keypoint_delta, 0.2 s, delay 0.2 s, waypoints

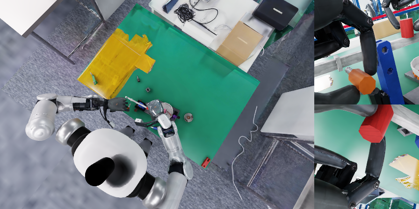R -52 964 103, -20 95 26, -27 -30 91, 18, tips 70 131 57, 54 126 141, 33 96 74, 11 104 76, -12 113 68. L -194 984 94, 55 84 -4, -80 54 26, 15, tips 43 -128 80, 5 -126 144, -10 -96 73, -31 -98 75, -50 -97 68. Camera 1117, 1 99 13, 100 -1 0

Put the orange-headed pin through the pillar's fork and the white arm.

R500500500498498508502503492t501500500 L512500495508494496495502500t500500500i500500500m500500500
